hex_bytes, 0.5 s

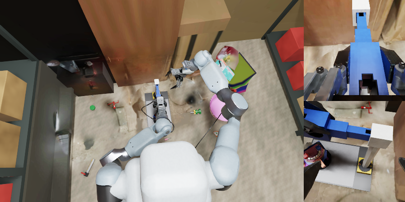R 94 1164 551, -66 73 -18, -31 -4 95, 101. L 28 1199 469, -8 51 86, 100 0 10, 34. Camera 1493, -1 94 34, 100 1 0

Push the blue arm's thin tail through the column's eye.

8008008008008008000018287FD848803800802CE1
